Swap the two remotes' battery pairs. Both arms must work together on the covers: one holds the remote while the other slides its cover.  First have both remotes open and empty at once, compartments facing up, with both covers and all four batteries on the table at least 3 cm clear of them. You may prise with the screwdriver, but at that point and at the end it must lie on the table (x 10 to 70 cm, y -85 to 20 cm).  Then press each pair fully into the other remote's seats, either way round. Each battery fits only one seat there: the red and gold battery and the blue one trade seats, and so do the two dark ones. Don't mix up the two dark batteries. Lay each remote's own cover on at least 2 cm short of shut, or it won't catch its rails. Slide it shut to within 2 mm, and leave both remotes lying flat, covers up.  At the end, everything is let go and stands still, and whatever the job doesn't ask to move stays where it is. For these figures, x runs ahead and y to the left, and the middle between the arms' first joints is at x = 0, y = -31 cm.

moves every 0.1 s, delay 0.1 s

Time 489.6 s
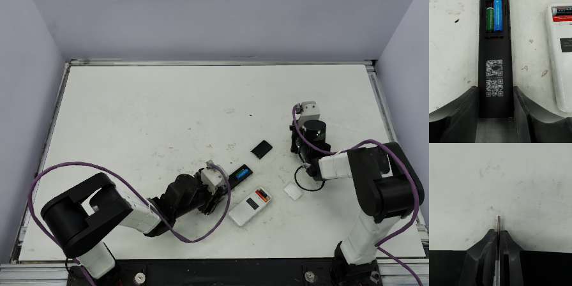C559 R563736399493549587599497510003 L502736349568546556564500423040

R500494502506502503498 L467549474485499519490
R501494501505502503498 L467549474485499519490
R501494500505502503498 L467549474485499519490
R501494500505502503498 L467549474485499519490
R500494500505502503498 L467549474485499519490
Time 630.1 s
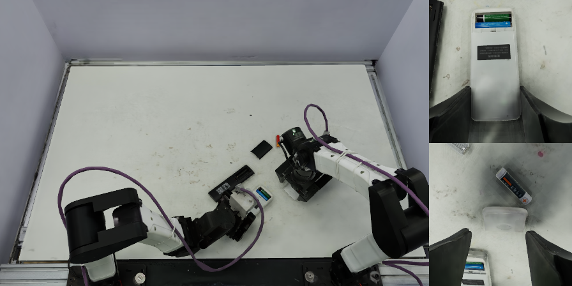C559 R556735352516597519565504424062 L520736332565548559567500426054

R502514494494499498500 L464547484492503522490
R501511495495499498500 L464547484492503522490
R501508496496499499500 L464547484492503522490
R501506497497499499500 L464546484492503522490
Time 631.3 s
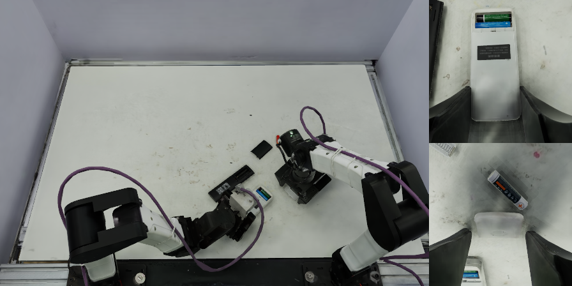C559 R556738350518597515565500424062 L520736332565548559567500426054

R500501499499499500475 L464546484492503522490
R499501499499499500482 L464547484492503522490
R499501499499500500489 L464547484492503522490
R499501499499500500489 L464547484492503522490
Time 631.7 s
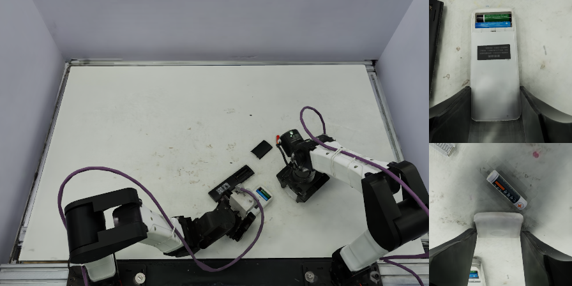C559 R556738350518597515565499424050 L520736332565548559567500426054

R499501499499499500489 L464546484492503522490
L464546484492503522490
L464547484492503522490
L464547484492503522490
L464547484492503522490
L464546484492503522490
L464546484492503522490
L464547484492503522490
L464547484492503522490
R499491499 L464547484492503522490
R499481499 L464547484492503522490
R499471500 L464547484492503522490
R498463502 L464547484492503522490
R484469503500499504490 L464547484492503522490
R473477503499499507490 L464547484492503522490
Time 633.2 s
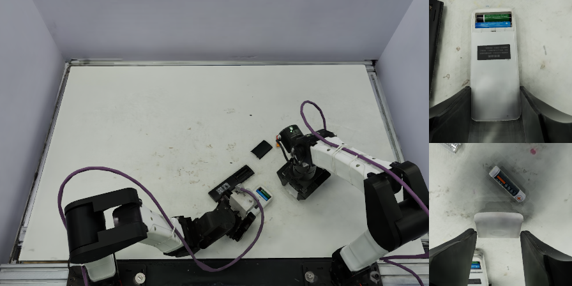C559 R556733351519597513565498424050 L520736332565548559567500426054

R466486502497499509490 L464547484492503522490
R464492500496499510490 L464547484492503522490
R471495498496501508490 L464547484492503522490
R474496499497501508490 L464547484492503522490
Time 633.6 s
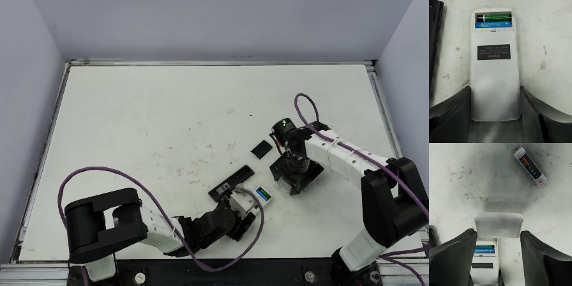C559 R549731352514598511567499426050 L520736332565548559567500426054

R477496500498501507490 L464547484492503522490
R477497501499501507490 L464547484492503522490
R479497501499501507490 L464547484492503522490
R479496503500501507490 L464547484492503522490
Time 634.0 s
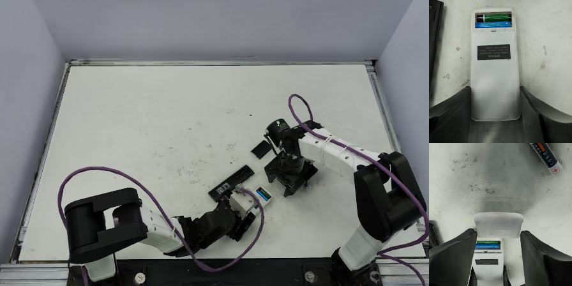C559 R546733351512599507567498426050 L520736332565548559567500426054

R479495505501501507490 L464546484492503522490
R478496505501501507490 L464547484492503522490
R479495505501501507490 L464546484492503522490
R482494505502501506490 L464547484492503522490
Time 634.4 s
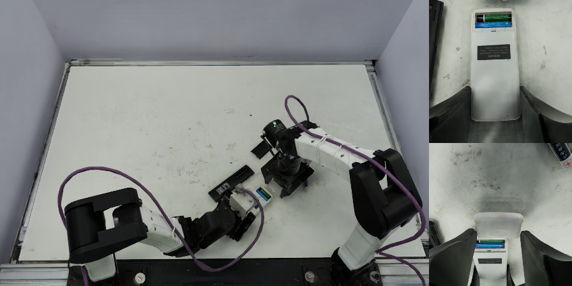C559 R543734352510599506567498426050 L520736332565548559567500426054

R485493505502501506490 L464547484492503522490
R486492504502501505490 L464547484492503522490
R487492503502501505490 L464547484492503522490
R488492503502501505490 L464546484492503522490
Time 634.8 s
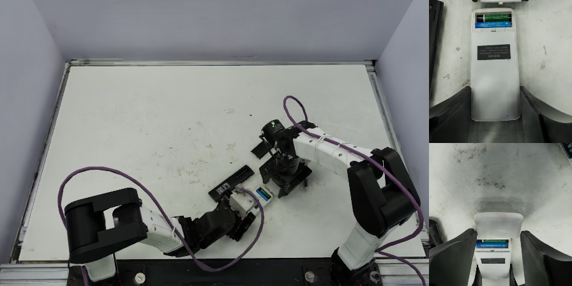C559 R542734352509599506567499426050 L520736332565548559567500426054

R488492503502501505490 L464547484492503522490
R489492503502501504490 L464547484492503522490
R492493503502500503490 L464547484492503522490
R496495502 L464547484492503522490
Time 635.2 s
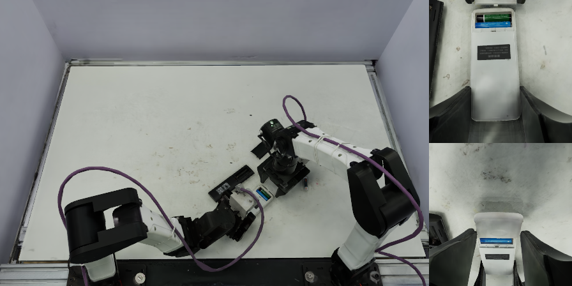C559 R539733352506600507566501425050 L520736332565548559567500426054

R499497501 L464546484492503522490
R500497500 L464547484492503522490
R501497500 L464547484492503522490
R501497500 L464546484492503522490
R501498501 L464547484492503522490
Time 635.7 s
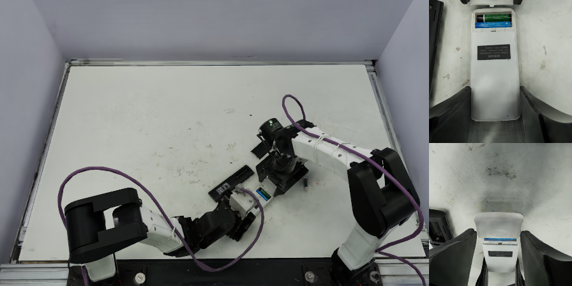C559 R539733353505600507566502425050 L520736332565548559567500426054

L464547484492503522490
L464546484492503522490
L464547484492503522490
R500502499 L464547484492503522490
R498503499499500499490 L464547484492503522490
R498503498 L464547485492503522490
R499503498 L464547485492503522490
R499503499 L464547484492503522490
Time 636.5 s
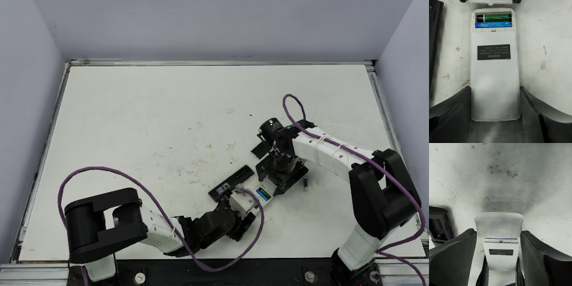C559 R539732352504600508567503425050 L520736332565548559567500426054

R500503500 L464547484492503522490
R500503500 L464546484492503522490
R499503500 L464547484492503522490
R499503500 L464547484492503522490
R500503500 L464547484492503522490
R500503500 L464547484492503522490
R501503500 L464546484492503522490
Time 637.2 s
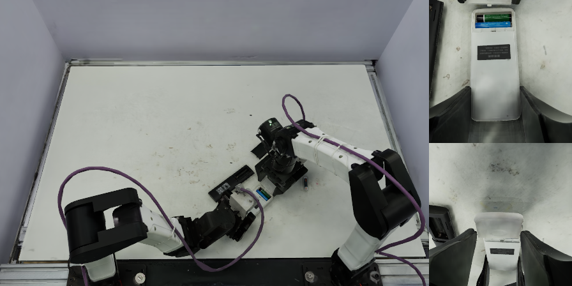C559 R538732352504600508566503425050 L520736332565548559567500426054

R501503500 L464547484492503522490
L464547484492503522490
L464547484492503522490
L464547484492503522490
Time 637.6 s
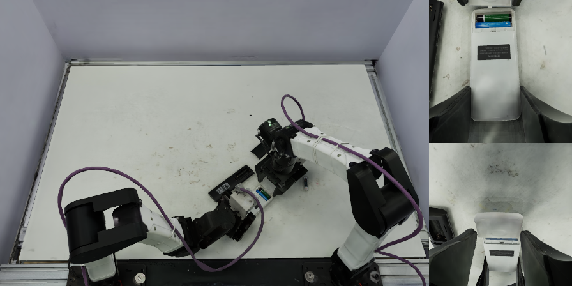C559 R538733352505600507566502425050 L520736332565548559567500426054

L464547484492503522490
R501503499499500499490 L464546484492503522490
R502506498498500498490 L464547484492503522490
R502508497497500498490 L464547484492503522490
R502506498 L464546484492503522490
R501503499 L464547484492503522490
L464546484492503522490
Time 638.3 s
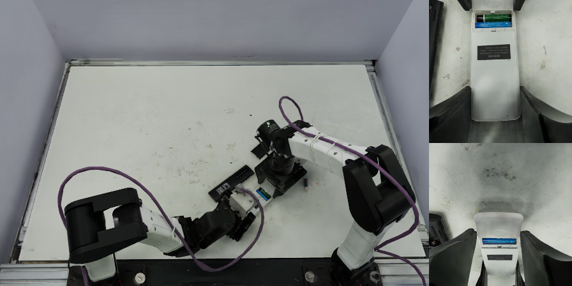C559 R539735352506600504566499425050 L520736332565548559567500426054

L464547484492503522490
L464546484492503522490
L464547484492503522490
L464547484492503522490
L464547484492503522490
L464547484492503522490
L464546484492503522490
L464547484492503522490
R501501499 L464547484492503522490
L464547484492503522490
L464547484492503522490
L464547484492503522490
L464547484492503522490
L464547484492503522490
L464546484492503522490
L464547484492503522490
L464547484492503522490
L464547484492503522490
L464547484492503522490
L464547484492503522490
R501502499 L464547484492503522490
L464546484492503522490
R501502499 L464547484492503522490
R501501499 L464547485492503522490
L464546484492503522490
L464547484492503522490
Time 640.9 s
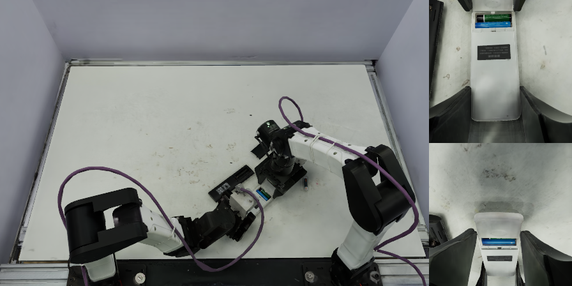C559 R539735352507600505567499425050 L520736332565548559567500426054

L464547484492503522490
L464547484492503522490
L464547484492503522490
L464547484492503522490
L464547484492503522490
R499501498499499499490 L464547484492503522490
R497501497 L464547484492503522490
R495501496499498499490 L464547484492503522490
R494500495499497500490 L464546485492503522490
R492500494499497500490 L464546484492503522490
R490500492498496501490 L464547484492503522490
R489500491498497501490 L464546484492503522490
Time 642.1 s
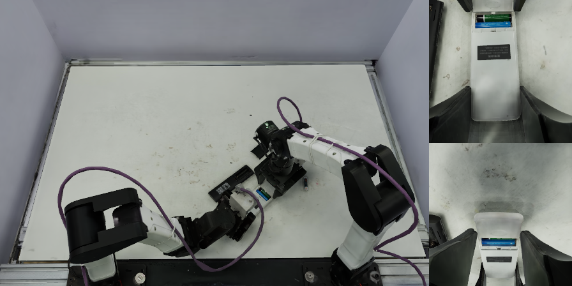C559 R539735352509599506568499426050 L520736332565548559567500426054

R488500489497499502490 L464547484492503522490
R487500487497500502490 L464547484492503522490
R486501485497501503490 L464546485492503522490
R480500478494500506490 L464546484492503522490
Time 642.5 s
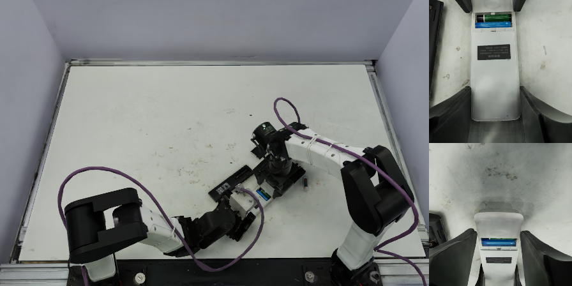C559 R538735352511599508568498427050 L520736332565548559567500426054

R474500472490499509490 L464547484492503522490
R470499466487498512490 L464547484492503522490
R467498462484497514490 L464547484492503522490
R468498461484496514490 L464547484492503522490
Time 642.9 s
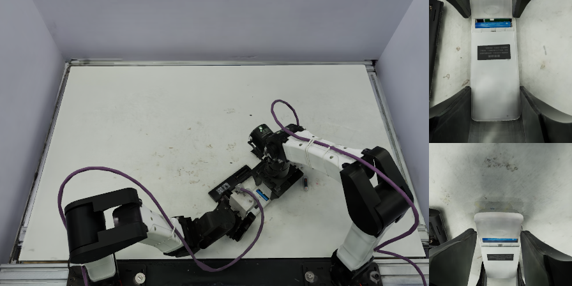C559 R535735349509599507568499427050 L520736332565548559567500426054

R473497466484497514490 L464547484492503522490
R473497466484497514490 L464546484492503522490
R471496464483497515490 L464547484492503522490
R469496461482497516490 L464547484492503522490
R467495459481497516490 L464547484492503522490
R466494456480496517490 L464547484492503522490
R464494454479496518490 L464546484492503522490
R464494454479496518490 L464547484492503522490
R464494454479496518490 L464547484492503522490
R464494454479496518490 L464546485492503522490
R464494454479496518490 L464547484492503522490
R464494454479496518490 L464547484492503522490
R464494454479496518490 L464547484492503522490
R464494454479496518490 L464546485492503522490
R464494455479495518490 L465546485492503522490
R464494455479495518490 L464547484492503522490
R463493453478495519490 L465547484492503522490
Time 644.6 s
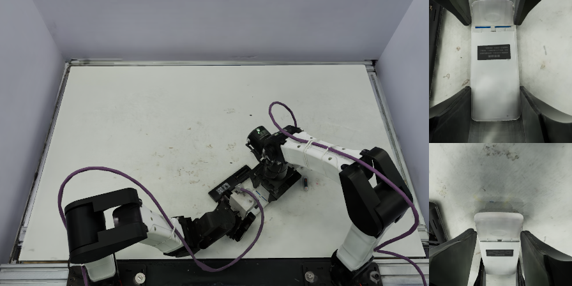C559 R535735349510599507567499426050 L520736332565548559567500426054

R461493451477495520490 L464547485492503522490
R460492449476495521490 L464547485492503522490
R460491449476495521490 L465547484492504522490
R461491449477495520490 L465547484492504522490
R463491451478495519490 L465547484492504522490
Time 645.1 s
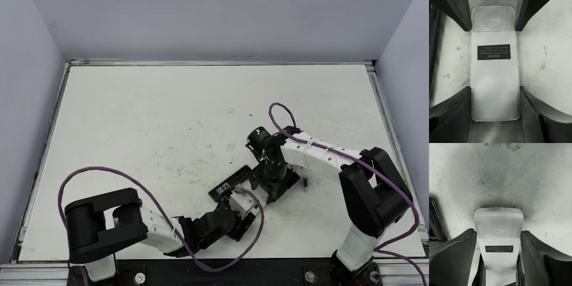C559 R534735347507600504567499426050 L520736332565548559568499426054

R463491452478494519490 L465546484492504522490
R463491452478494519490 L465546484492504522490
R463491452478494519490 L465547484492504522490
R463491451478495519490 L465547483492504522490
R463491452478495519490 L465547483492504522490
R463491452478494519490 L465546483492504522490
R463491452478494519490 L465546484492504522490
R473493464483496514490 L465547484492504522490
R483496476489497509490 L465547484492504522490
R483496476489497509490 L465547484492504522490
R492498488494498504490 L465546484492504522490
R502500500500499499490 L465547484492504522490
R502501500 L465547484492504522490
L465546484492504522490
L465547484492504522490
R500500499499500500514 L465546484492504522490
R501500499499500500513 L465546484492504522490
R500500499499500500511 L465547484492504522490
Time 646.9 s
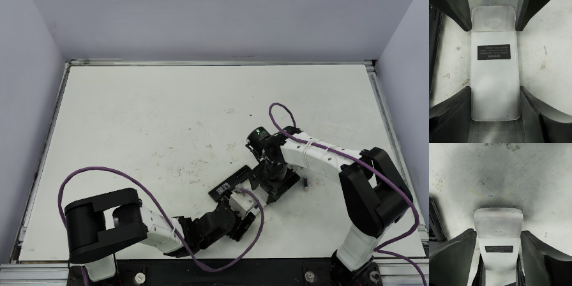C559 R534735346508600503567497426061 L520736332565548559568499426054

L465547484492504522490
L465546483492504522490
L465547483492504522490
L465546484492504522490
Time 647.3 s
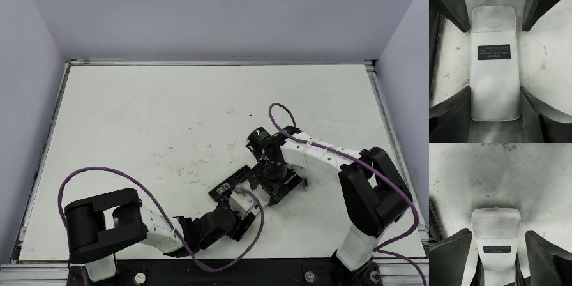C559 R534736347507600503567497426062 L520736332565548559568499426054

L465547484492504522490
L465546484492504522490
L474535487494504517490
L483523491496503511490
R499487500 L491512495498502506490
R499475500 L500501499500502501490
R504475515501493500493 L499502498
R508479529501487501493 L499503498
R512486534501484501494 L499503498
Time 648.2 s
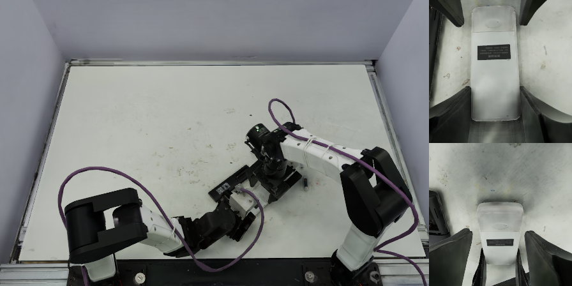C559 R533730351506600505570500429056 L520736332565548559568499426054

R518495537500481499492 L499503498500502502524
R518498536499478499492 L499503498500502502524
R515496534500477499495 L499503497500502502522
R515495538500477500492 L499503497
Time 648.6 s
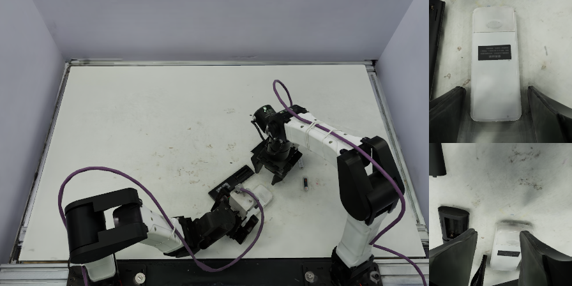C559 R538731363505600506580500440048 L520736332565547560568500427076

R516494538500476500492 L499503497
R515495536500477500494 L499503498
R516495537500477501492 L497495497
R516495537500476501493 L496488496
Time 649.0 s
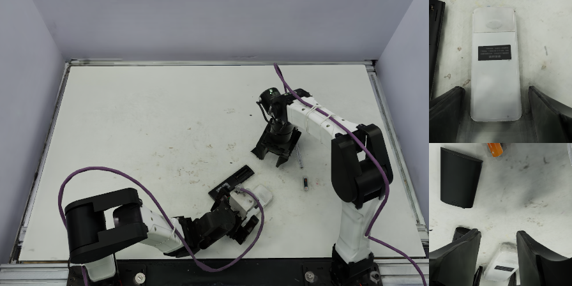C559 R541731374505600508589500454040 L520736332565547560568500426076

R514494535500477501495 L495483496
R514495537500477501492 L495476496
R514495536499476501492 L499469497
R513495534499478501494 L502466498500500496500
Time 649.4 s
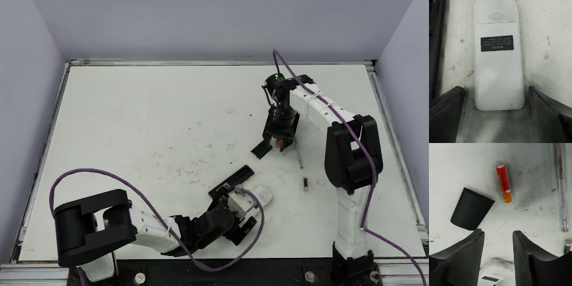C559 R546730388502599510597500475027 L516735330562553558567503426076

R512506524499482501500 L505460498501500494500
R509517513498486501500 L505456497501500494500
R505514504498491501500 L506462497501500494500
R501508503499494502500 L507470498501500494500
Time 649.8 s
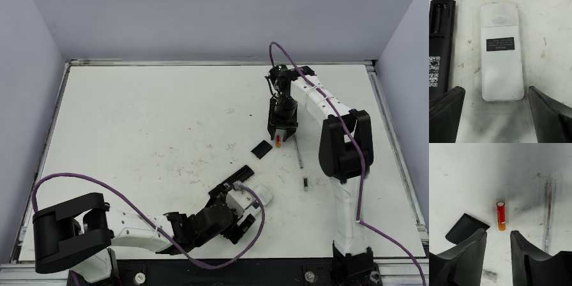C559 R549735394502600508599499488027 L515727330563552558566503425076

R500501504501496502500 L499482511501500493494
R500497505502498503500 L490490524502501493494
R500497505502499503500 L486491531503502492500
R500497504502499503500 L482491535504502490494
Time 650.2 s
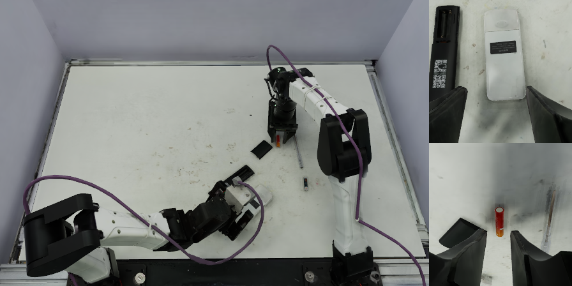C559 R549736394501600508600499491027 L511728335562554558567503425071

R500497504 L488487529505504489494
R500497502 L494483524506505488495
R499497501 L497482521506505488500
R499497500 L500482516506504489500
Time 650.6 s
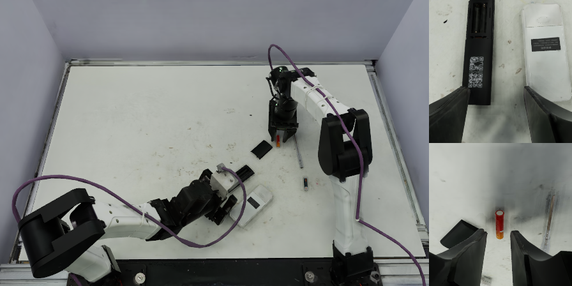C559 R549736395499600509600502491027 L505730343563552558566503425065

R500497500 L501487512505504490500
R500497499 L502491509504503491500
R500498500 L502494508504502492500
R500498500 L501496508504501493500
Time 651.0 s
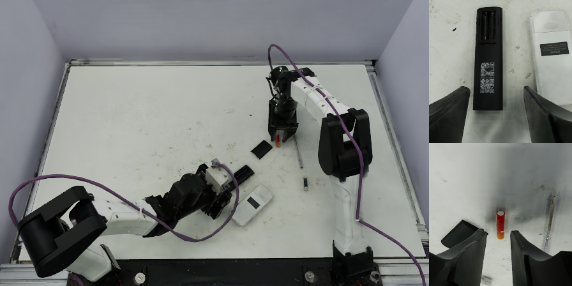C559 R549736395499600509600502492027 L504730346567549556564502423065

R500498500 L501494508504501493500
R500498500 L500493509504501493500
R500498500 L500493510504500493500
R500498500 L501492507503500493500
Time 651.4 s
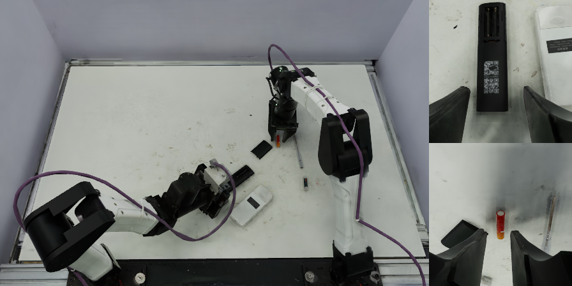C559 R549736395499600509600502492027 L503732347567548556563502422065

R500498500 L502490505503500493500
R500498500 L503488504503500493500
R500498500 L503488504503500493500
R500498500 L502489504503499494500
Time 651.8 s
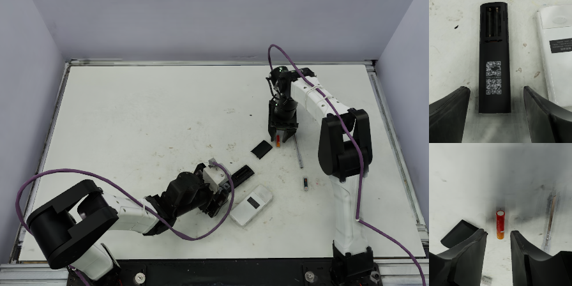C559 R549736395499600508600502492027 L503732347568548556563501422065

R500498500 L502489504503499494500
R500498500 L502490504503499495500
L502491503502499496500
L502493502501500497500
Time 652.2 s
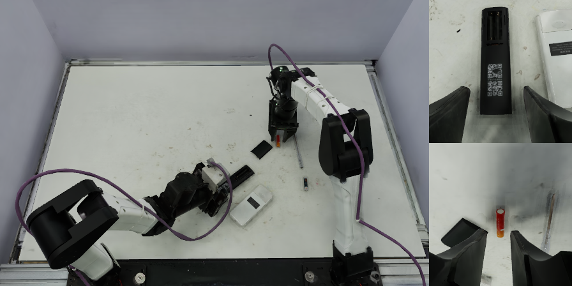C559 R549735395499600509600502492027 L503731348569544557563501422065

L501495501
L500497500
L500498499
L501498499
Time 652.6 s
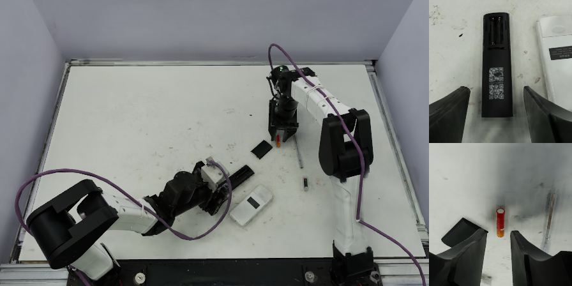C559 R549735395499600509600502492027 L503730349570543557563501422065

L500498499
hold
hold
hold
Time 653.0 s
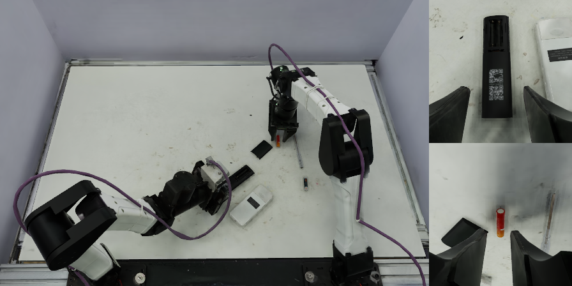C559 R549735395499600509600502492027 L503729349570542557563501422065

L500503499
L499503499
L500503499
L500503499
L500503499
L499503499
L500502499
L500502500
hold
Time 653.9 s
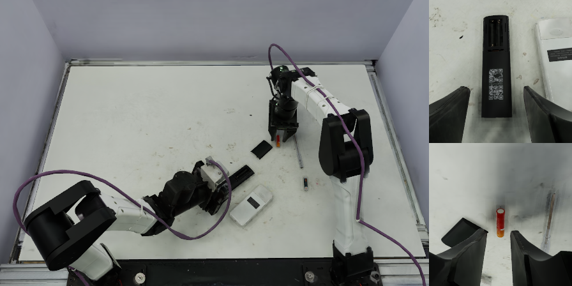C559 R549735395499600509600502492027 L503729349570543557563500422065

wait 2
R501504500499500499500
R501507499
R501509499498500499500
R501512498497500499500
R501513498496500499500
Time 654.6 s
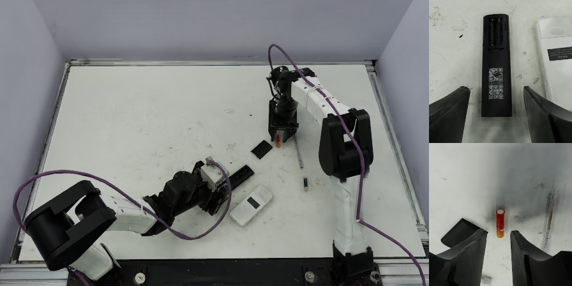C559 R549735395499600509600502492027 L503729348570543557563500422065

R501515498496500498500
R501514498496500498500
R501514498496500499500
R502514498496500499500
R502514498496500499500
R501514498496500499500
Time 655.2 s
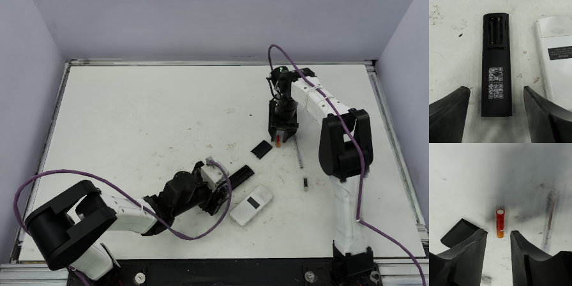C559 R549736395499600508600502492027 L503730348570543557563500422065

R501512499497500499500
R501506500
hold
hold
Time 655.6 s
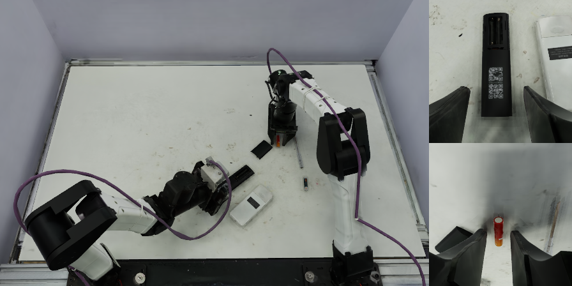C559 R549739394500600505600501492027 L503730348570543557563500422065

R500499502
hold
hold
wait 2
R501499500500500500473
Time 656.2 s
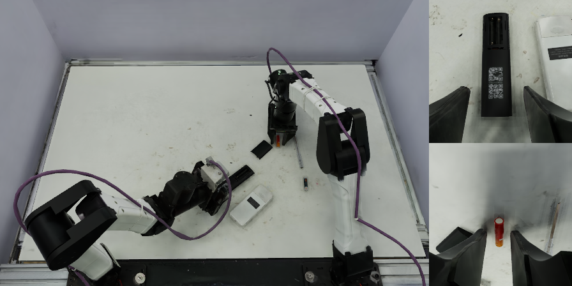C559 R549739395500600506600501492027 L503730348570543557563500422065

R501499500500500500473
R501499500500500500484
R500499500500500500492
R500500500500500500492
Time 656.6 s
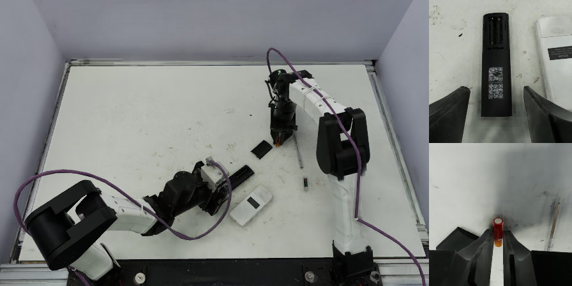C559 R549739395500600506600501492009 L503730349570543557563500422065

R500500500500500500492
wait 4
R501491500 L500506501
R501483500 L500512502500500501500
R500475500 L499515501499500502500
R501472499 L499513501499499502500
R492479487499507500492 L499508501500499501500
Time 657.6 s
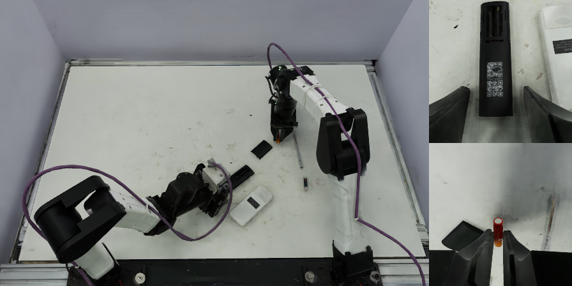C559 R549734396499600507600501492009 L503735348568547555563500422065

R483486475499515500492 L499508501500499501500
R475491465499521501492 L499504501
R468487463501525501492 L499502501
R462482469505526502492 L497502500
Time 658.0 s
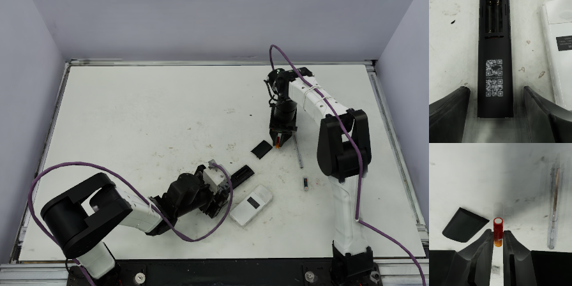C559 R546734387502600500597498478009 L503736348568548555563500422065

R462482473507528503491 L498502500
R464486473506530503491 L498502500500499500460
R466489472505530503491 L497502500500499501460
R466490472504531503491 L497502500500499501467
